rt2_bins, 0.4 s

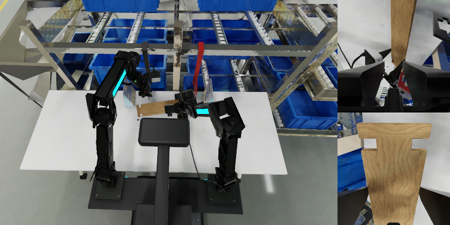R 417 -46 76, 52 37 -77, -79 -15 -60, 70. L 406 94 213, -8 -46 -88, 96 21 -19, 29. Camera -115 -28 1004, 46 3 -89, 3 -100 -1

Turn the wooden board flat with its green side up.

0 124 130 150 137 72 128 168 128 128 128 128 128 128 165
